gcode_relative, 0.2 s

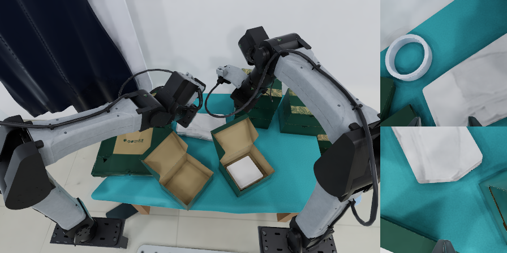R 344 -133 208, 17 25 -95, 83 -56 0, 0. L 354 26 182, 68 -19 -71, -49 -83 -25, 29. Camera -84 -34 738, 54 6 -84, 6 -100 -4

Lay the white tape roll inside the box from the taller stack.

T1 G91 G1 X-0.6 Y0.1 Z0.5
T2 G91 G1 X25.9 Y2.8 Z-13.6 A-1.1 B3.4 C3.9 S30.0
